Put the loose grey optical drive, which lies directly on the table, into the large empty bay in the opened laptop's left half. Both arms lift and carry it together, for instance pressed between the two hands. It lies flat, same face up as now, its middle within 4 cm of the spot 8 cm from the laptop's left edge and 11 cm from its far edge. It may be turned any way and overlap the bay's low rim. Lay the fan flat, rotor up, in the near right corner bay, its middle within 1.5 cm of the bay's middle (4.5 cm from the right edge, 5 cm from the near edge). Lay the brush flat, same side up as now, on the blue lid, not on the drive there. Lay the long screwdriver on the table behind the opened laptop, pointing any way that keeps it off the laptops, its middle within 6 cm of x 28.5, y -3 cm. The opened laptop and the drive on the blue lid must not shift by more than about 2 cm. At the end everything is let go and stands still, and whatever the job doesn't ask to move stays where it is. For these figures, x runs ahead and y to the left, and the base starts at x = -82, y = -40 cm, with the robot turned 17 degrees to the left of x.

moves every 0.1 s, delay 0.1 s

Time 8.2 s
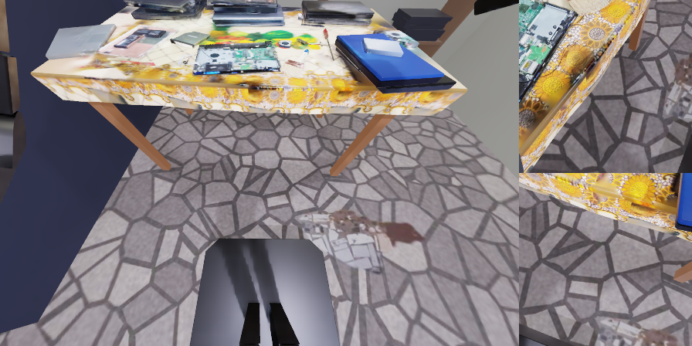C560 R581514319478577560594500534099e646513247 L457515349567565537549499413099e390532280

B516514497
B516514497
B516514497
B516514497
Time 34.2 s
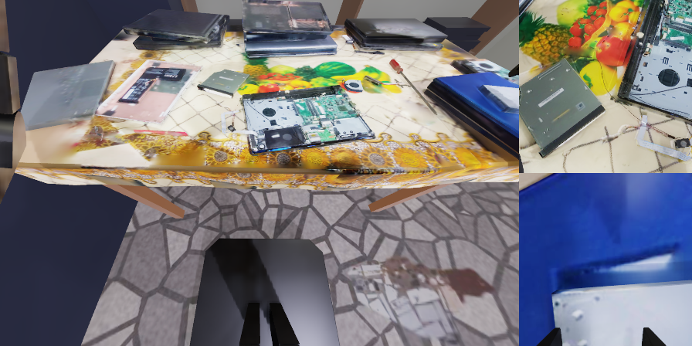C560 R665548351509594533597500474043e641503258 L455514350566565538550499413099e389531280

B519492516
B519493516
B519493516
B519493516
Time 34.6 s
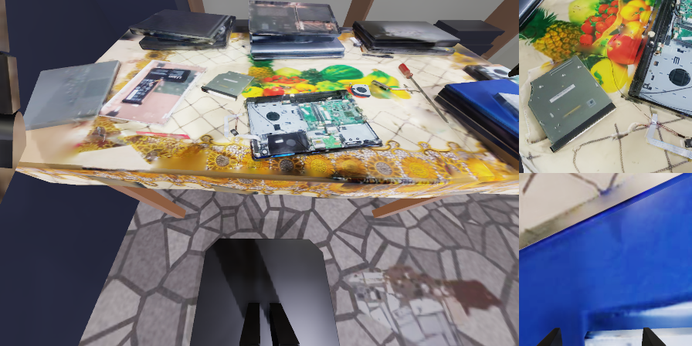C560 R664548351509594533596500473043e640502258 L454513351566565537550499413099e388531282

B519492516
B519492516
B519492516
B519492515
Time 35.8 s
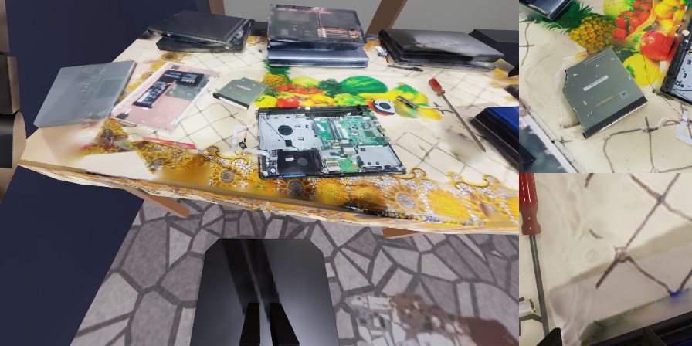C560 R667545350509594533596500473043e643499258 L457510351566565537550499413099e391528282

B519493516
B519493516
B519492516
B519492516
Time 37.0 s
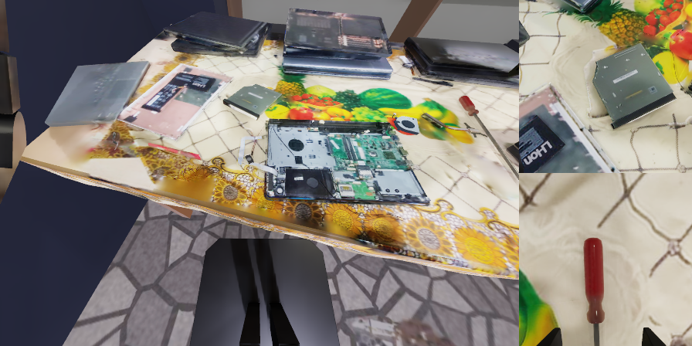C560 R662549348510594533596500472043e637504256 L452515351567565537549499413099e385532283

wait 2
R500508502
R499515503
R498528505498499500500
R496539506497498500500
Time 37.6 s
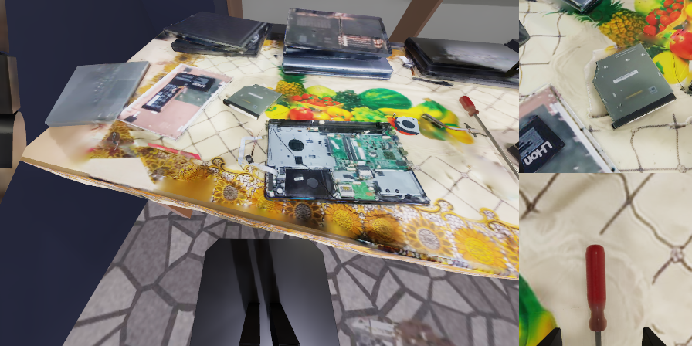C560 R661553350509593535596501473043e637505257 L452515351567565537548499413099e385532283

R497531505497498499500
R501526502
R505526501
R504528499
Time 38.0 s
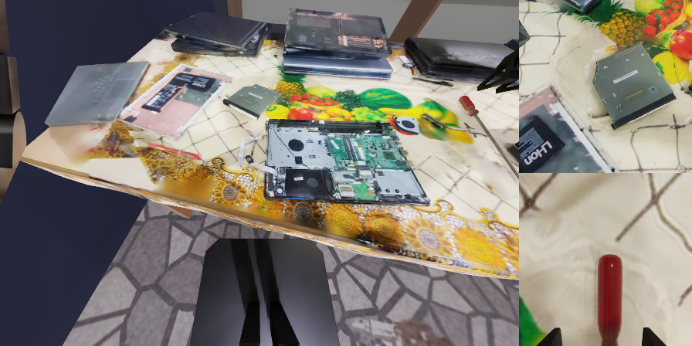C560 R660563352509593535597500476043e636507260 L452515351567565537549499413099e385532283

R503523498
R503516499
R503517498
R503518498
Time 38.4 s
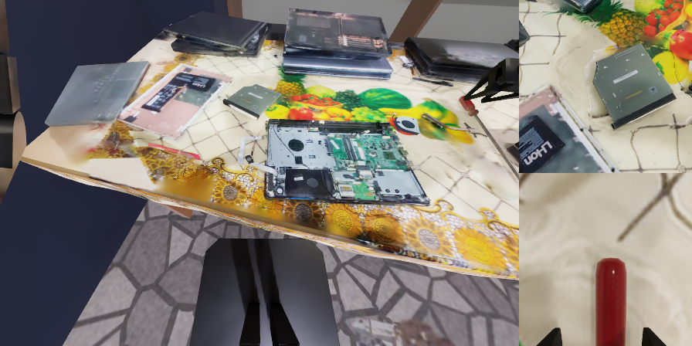C560 R659570352509594534597500475043e636510261 L452515351567565537549499413099e385532283

R503518498
R503513498
R504510498
R504507499
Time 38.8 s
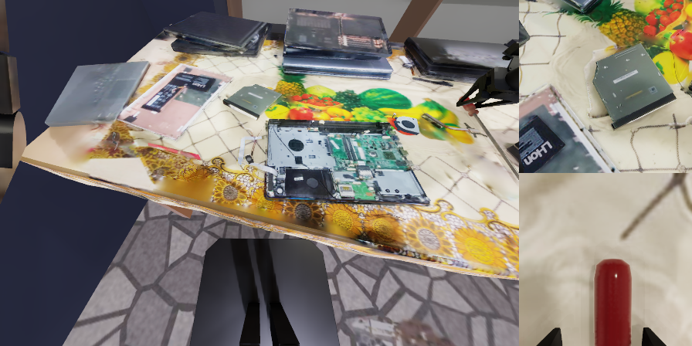C560 R659573352509594534597500476043e635511262 L452515351567565537549499413099e385532283

R504508499
R503506499499501500466
R503506498499501500466
R504505498499501500480
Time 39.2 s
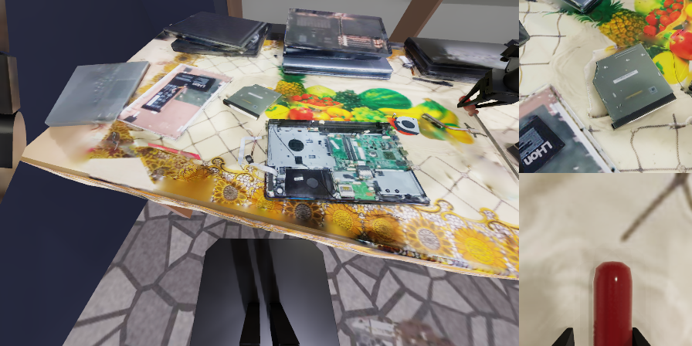C560 R659574352509594534597500476019e635511262 L452515351567565537549499413099e385532283

R504505498499501500492
R504505498499501500492
R504505498499501500492
R503495498
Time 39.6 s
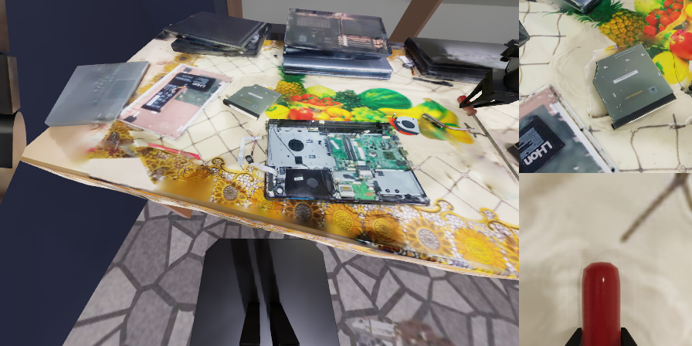C560 R660574352509594534597500475018e635511262 L452515351567565537549499413099e385532283

R502486497
R501467499
R502451502
R500451505504500500490
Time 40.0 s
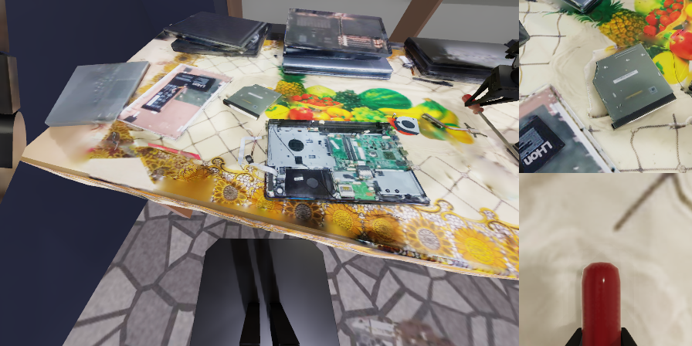C560 R660566351509595530597499475018e635509262 L452515351567565537549499413099e385532283

R500462504504500500490
R500479501
R499487502
R499491502
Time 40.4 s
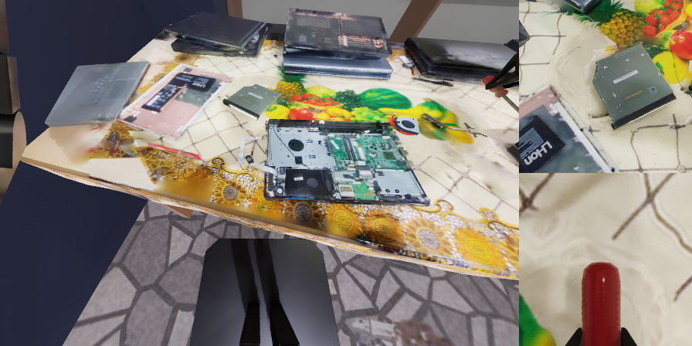C560 R660559352509594532597500475018e635506261 L452515351567565537549499413099e385532283

R499492502
R500492501
R499493501
R498496501
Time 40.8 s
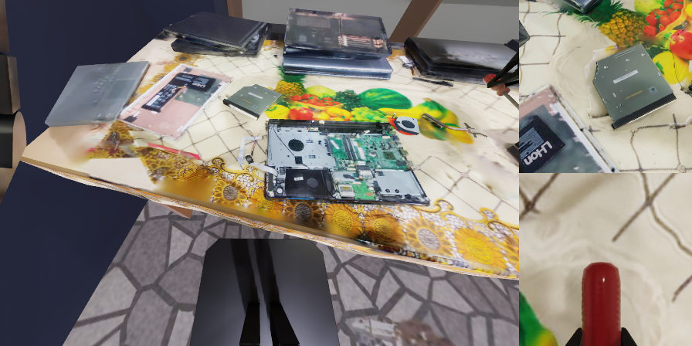C560 R660557353509594533597500475018e635506261 L452515351567565537549499413099e385532283

R499498500
hold
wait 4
R495495499500497500490
R488491499500494500490
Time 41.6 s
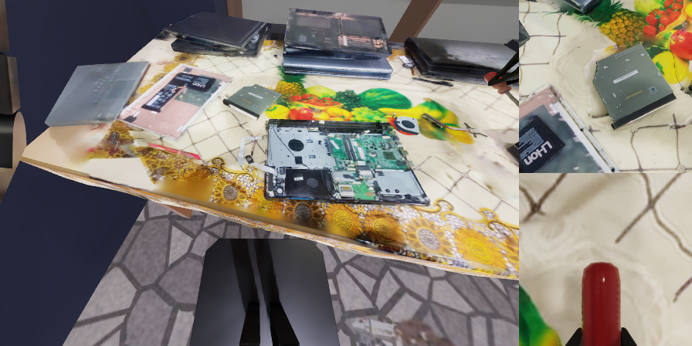C560 R659556352508594533597500476018e636505260 L452515351567565537549499413099e385532283

R476490500500489500490
R467493500500484500490
R461497499500481500490
R460499498500482500490
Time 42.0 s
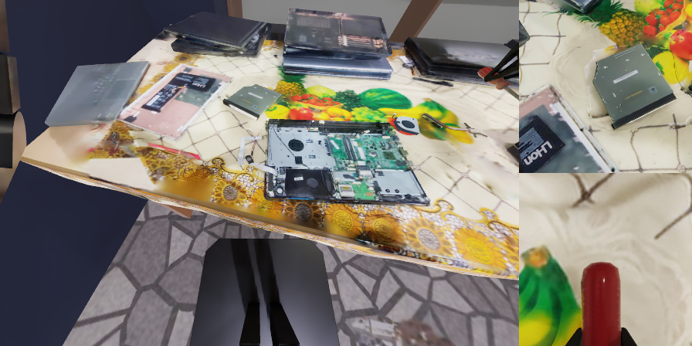C560 R648553352502594534600499496018e636505258 L452515351567565537549499413099e385532283

R475500499500489500490
R474500499500488500490
R468500499500485501490
R475500499500489501490
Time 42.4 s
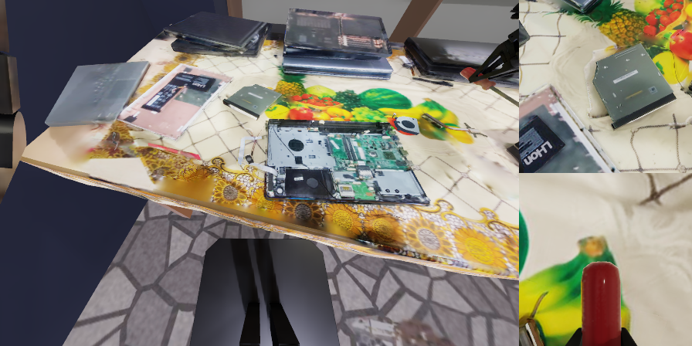C560 R636553351495594534599499517018e637505257 L452515351567565537549499413099e385532283

R473500500500488501490
R468500499500485500490
R473500500500489500490
R471500500500488501490
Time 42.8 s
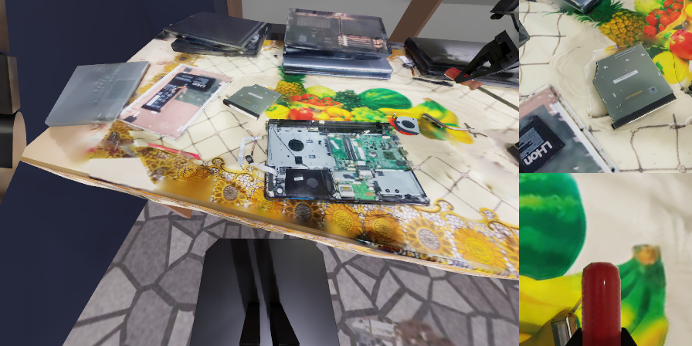C560 R627553350490594532595499532018e637505257 L452515351567565537549499413099e385532283

R465501500500484501490
R473501500500488501490
R470501501499488500490
R462502501499484500490e493494513
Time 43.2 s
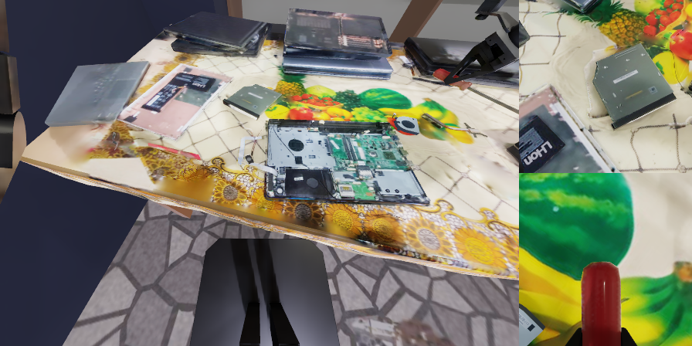C560 R620553349486594531589499545018e636504257 L452515351567565537549499413099e385532283

R467502502499487501490e493493512
R468502501499487500490
R466503499499484500490
R472503500499488500490
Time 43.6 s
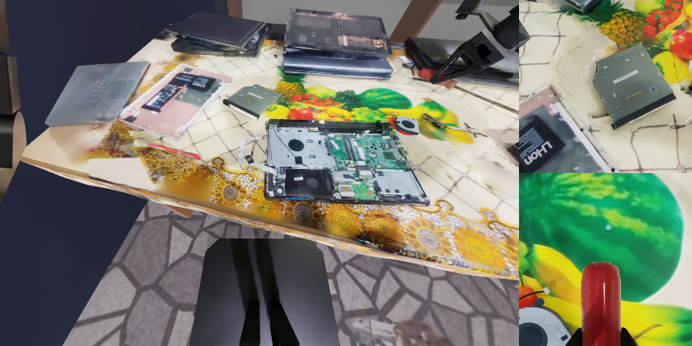C560 R608552349480594527578499562018e635503260 L452515351567565536548499413099e385532283

R467503501499488500490
R464503499499484501490
R470503500499488501490
R468504501499488500490
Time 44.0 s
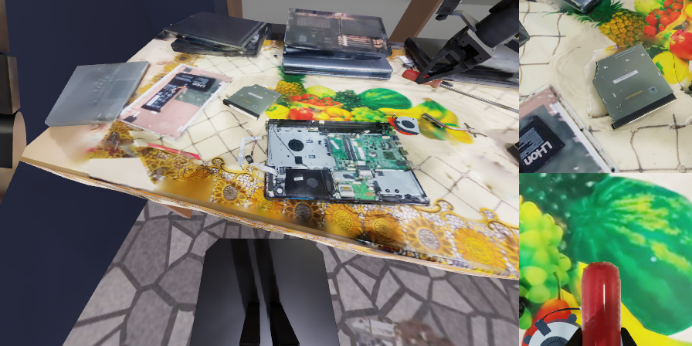C560 R597552349475594523565499576018e632502265 L452515351567565537549499413099e385532283

R464505498499484500490
R471505499499488500490
R468504500499487500490
R465505498498484501490e486494520
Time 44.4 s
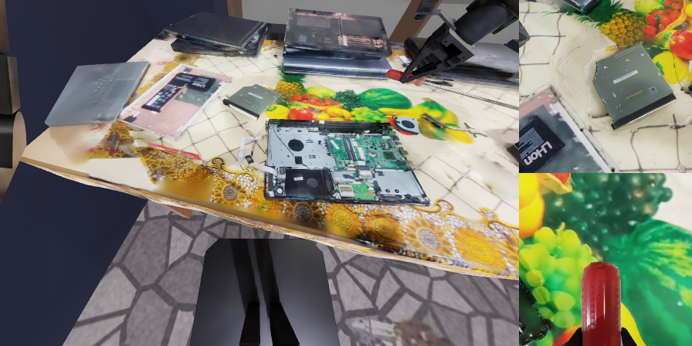C560 R588552348472594519553498585018e630501270 L452515351567565537549499413099e385532283

R471505500498489501490e487493517
R471505501498489499490
R468501499500485500490
R476501501500489500490
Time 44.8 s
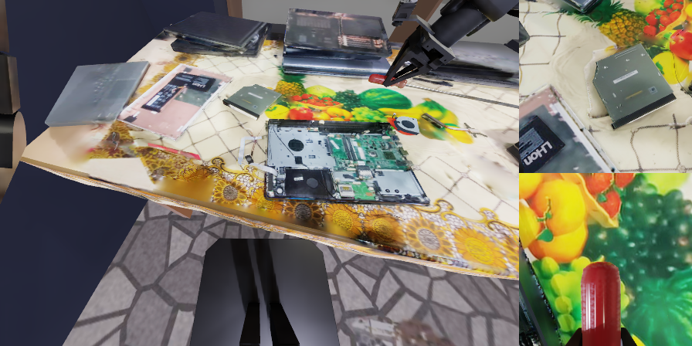C560 R575553347468594512533500594018e625500276 L452515351567565536548499413099e385532283

R470501502499488500490
R468502501499485500490
R475502503499491501490
R472502503499490501490
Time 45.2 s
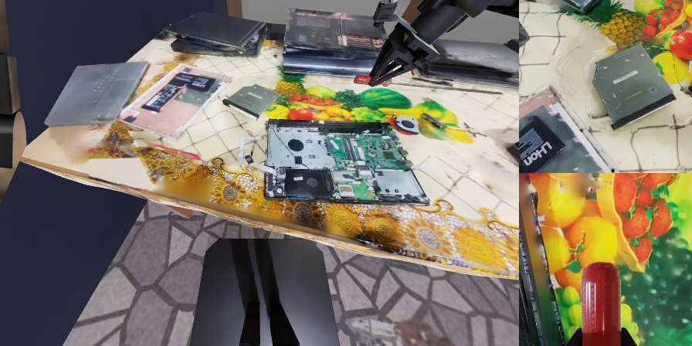C560 R564552346468594506515499599018e620499282 L452515351567565537549499413099e385532283

R468504501499486501490
R477505503499491501490
R473512502499490500490
R473520501499488500490e480508520
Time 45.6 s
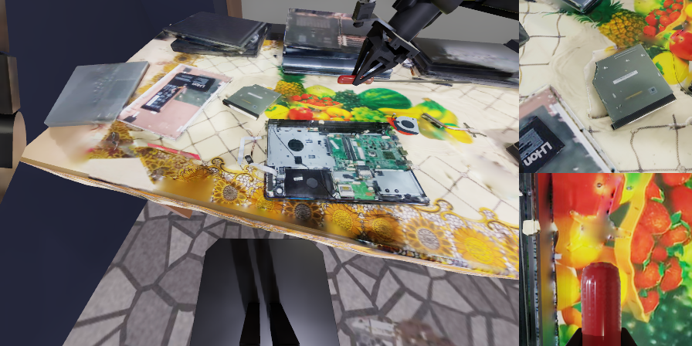C560 R555554346467594501498498600018e614499288 L452515351567565537549499413099e385532283

R479519502498492500490
R487524501498497500490
R498529502
R499532499497501501490
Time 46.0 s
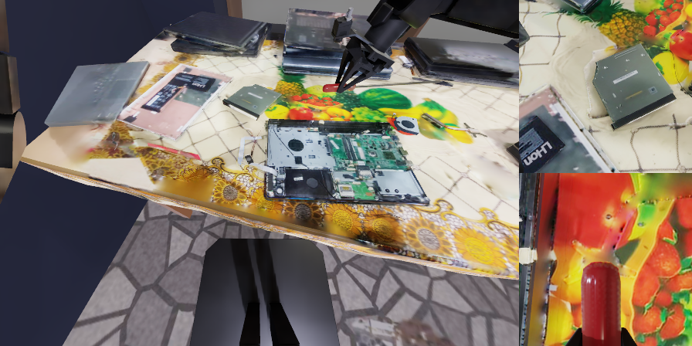C560 R549562346467594499491498600018e611503292 L452515351567565537549499413099e385532283

R499523500
R499516501
R500515502
R500515501
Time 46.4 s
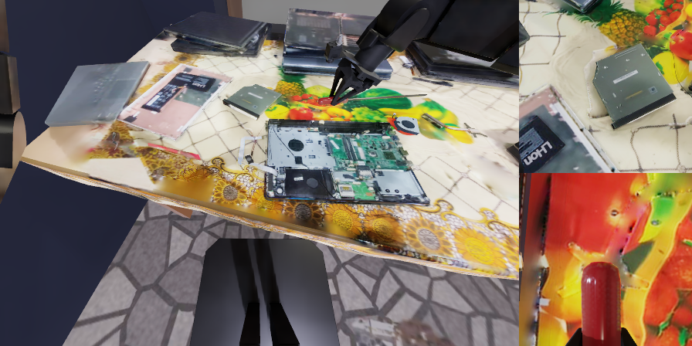C560 R549568346467594498491499600018e611508293 L452515351567565537549499413099e385532283

R500515501
R500512501
R500511502
R500512501
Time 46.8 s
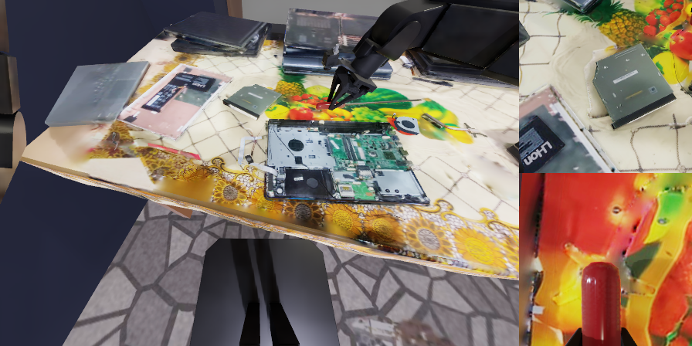C560 R549571346467594498491499600018e611510293 L452515351567565537549499413099e385532283

R500513501
R500510501
R500506502
R500504502
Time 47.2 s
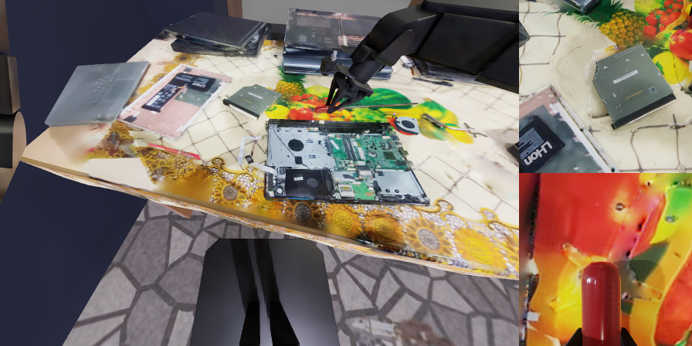C560 R549573346467594498491499600018e611511293 L452515351567565537549499413099e385532283

R500504502499501500516
R499504502499501500516
R499504502499501500513
R500504501
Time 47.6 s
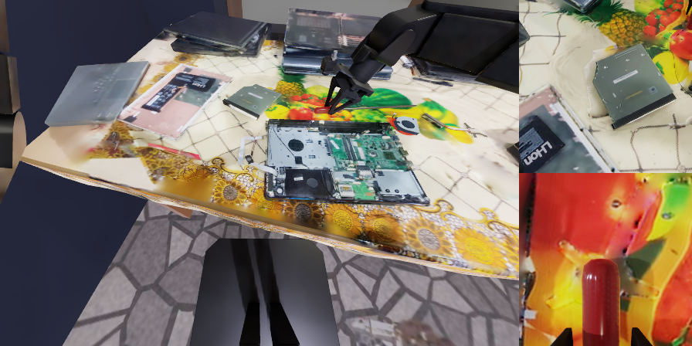C560 R550573346467594498492499600032e611511293 L452515351567565537549499413099e385532283

R500504500
R500503499
hold
hold
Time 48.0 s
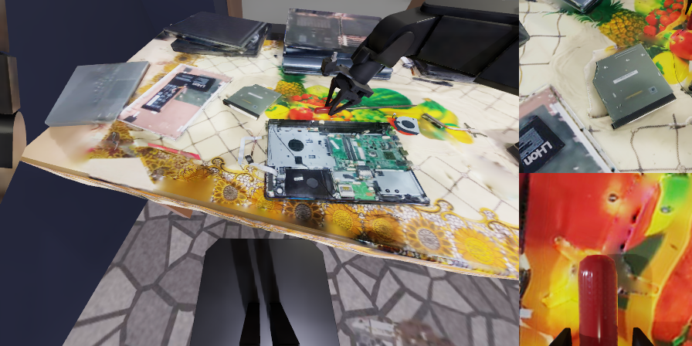C560 R550574346467594498493500600032e611511293 L452515351567565537549499413099e385532283

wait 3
R500490500 L503506501499501502500
R500480500 L505512502498503503500
R495470505501499500511 L509522503496505506500e500489502
R488463509502498500511 L513530506495506508500e502486505
R488472509502499500506 L507525505496504508500
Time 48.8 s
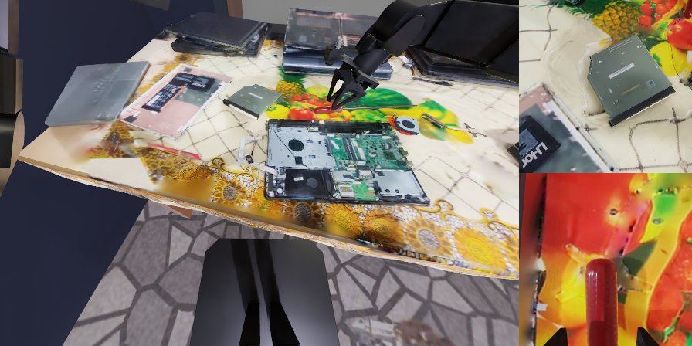C560 R548563347465594497493500600042e608507294 L457523352563572529541500409099e386530284

R479483512501498500523 L504520505496503506477
R474490516500497500523 L508521505496505506477e504488506
R466490520501497500512 L514526506496506507489e507484509
R475489515 L507519504497504506500
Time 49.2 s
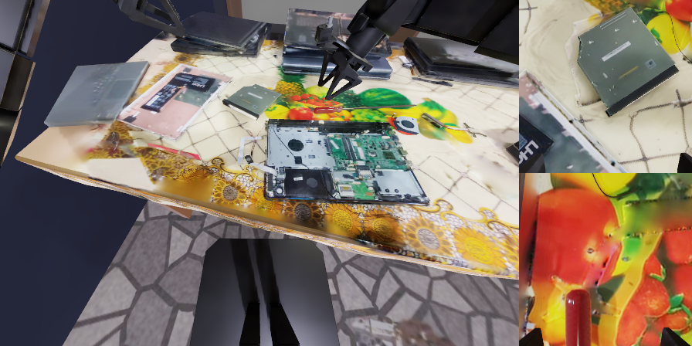C560 R538560352464593496490501599064e601504299 L459531352558578522536500407075e387527286

R480489515501499501500 L507518505497504505493
R475488517500498501500 L509521506497505506492e509488510
R472487523501499501500 L513526506496506508495e511485512
R474489515 L507518504497503507500
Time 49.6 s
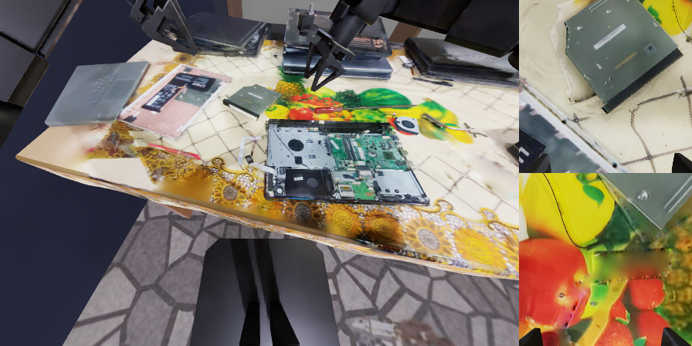C560 R529558358463593494487501599064e591503304 L461539354552584515529500404068e390523289

R476491513501499500500 L510518505498503505500
R472491514501498501500 L510524505498506507500e513489512
R472491518 L513529505496506509500e516485514
R477493510 L506517504498503507500
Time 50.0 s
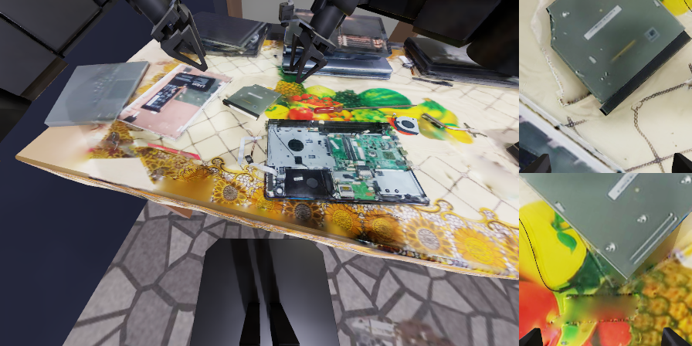C560 R516555363461592493484500599064e578502309 L465549355545589509521499402068e394519293

R487498504 L509510504499502503500
R493500502 L509513505499502504500e511488508
R494501502 L514516505499503504500e514485510
R493500501 L510514504499502505500
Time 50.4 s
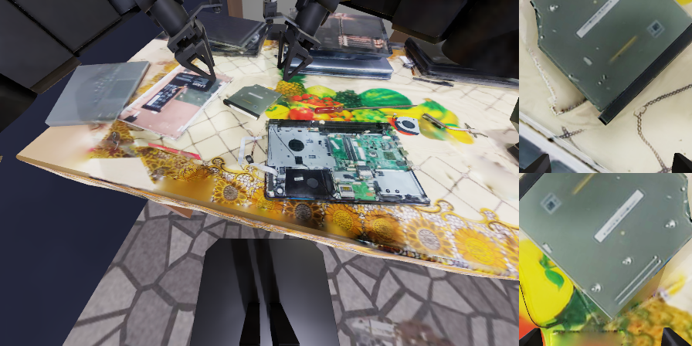C560 R514556363462592494484500599064e573502310 L469553356541591507518499402068e398516296

R493501501 L508510503499501503500
R493501499 L505507503e507487504
R495501499 L506506502e507484503
R497499500 L504503502
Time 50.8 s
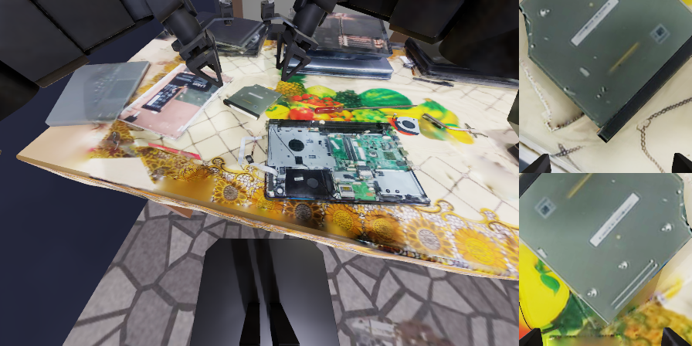C560 R513556363462592494485500599064e573502310 L470556356539592506517499402068e401513298

R498499500 L508502502
R497499500 L509505502
R498499500 L509506502500501501500e509492505
L506505501e507489503
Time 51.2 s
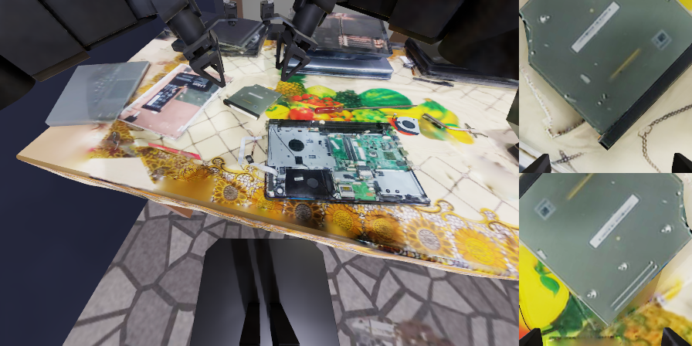C560 R512556363462592494484500599064e573502310 L474557357541591506517499401068e402510299

L501502501
L502498502
L502499501
L502500501
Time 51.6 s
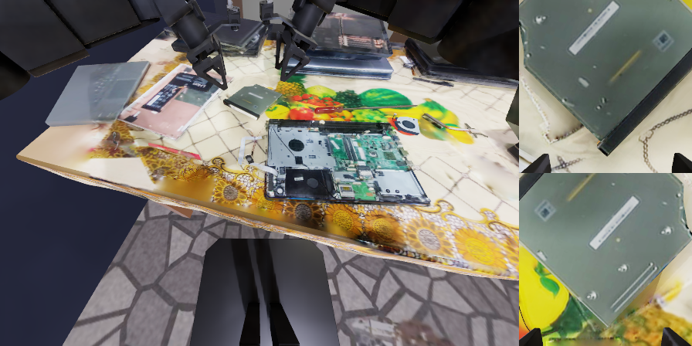C560 R512556363462592494484500599064e572502310 L474557357539592506517499401068e403508299

L502500501
L502500501
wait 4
R500508500 L500507500
R501515500500499500500 L500514501
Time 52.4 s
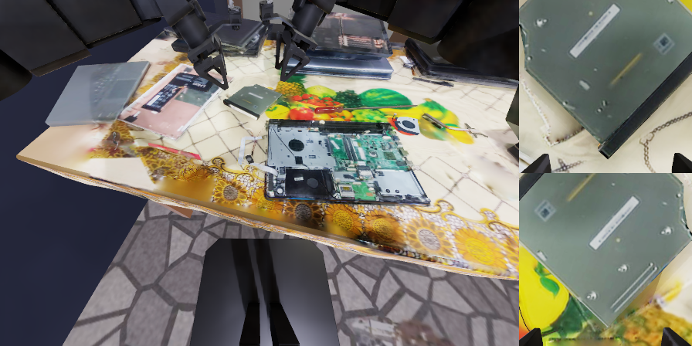C560 R512556364463593495484499599064e572503310 L474558357539592507517500401068e404509299

R501525498 L499525500
R502530499 L499530499
R501523499498499501500 L499529497
R501518500 L500523498
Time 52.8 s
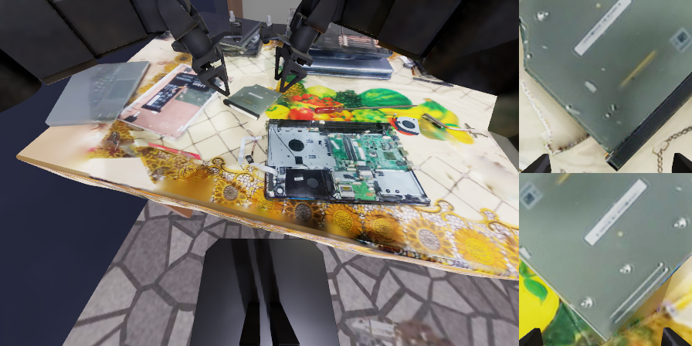C560 R513566363463593493482500598064e573508311 L474565358539592507517501401068e404512300

R500514502 L500519499
R499513499 L500517498
R500512499 L500516498
R500509499 L500513498
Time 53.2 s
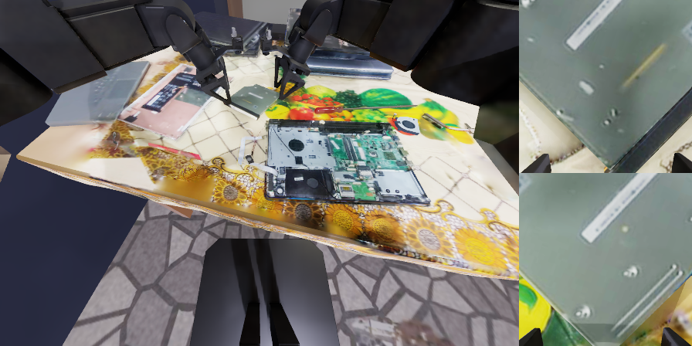C560 R513571364463592494482499598064e572512312 L474570359539592508517501401068e404515300

R500509499 L500513498
R500508499 L500512498
R500506499 L500511498
R500504500 L500509497
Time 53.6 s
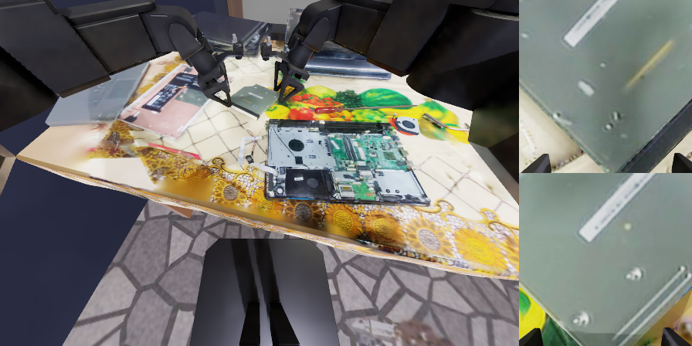C560 R513573364462592494482500598064e572514312 L474572359539592508517501401068e404516300

R500504500 L500508498
R500504499 L500508497
R500504498499500501495 L500507498499499500495
R500503499499500501495 L500506497499499500495
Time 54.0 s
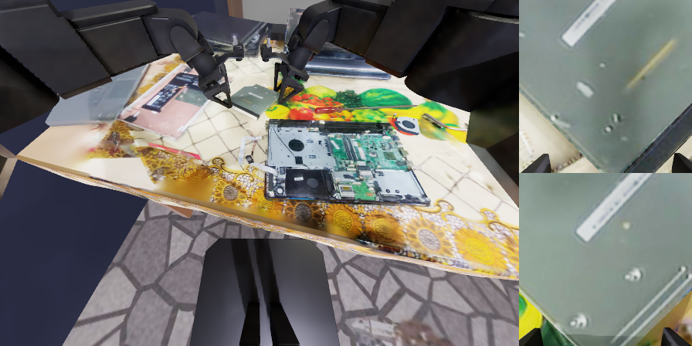C560 R512574364462592494482500598062e572514312 L474573359539592508518501402066e404516301

R501502499499500500492 L500506496499500500492
R501502500500501500492 L499506496499501500492
R500502499500501500492 L498504498499500500492
R501502498499500500492 L499502499499499500492
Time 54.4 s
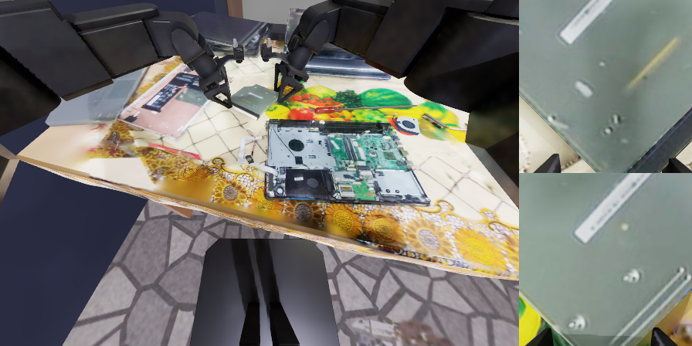C560 R512574364462592494483499599049e572514312 L474574358539592507518500402053e404517301

R501502498499499500492 L500502499500500500492
R501501499500500500492 L500502499500500500492
R501502499500500500492 L499502500500500500492
R500501499500500500492 L500502500500500500492
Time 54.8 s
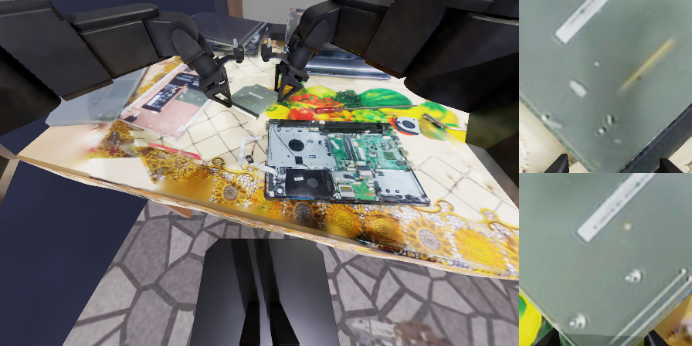C560 R513574364462592494483500598045e572515312 L474574358539592507517500402048e404517301

R499502499500500500495 L500502499499500500495
R499501499500500500506 L500502499499500500506
R497502499 L501502500
R496501498 L503502500
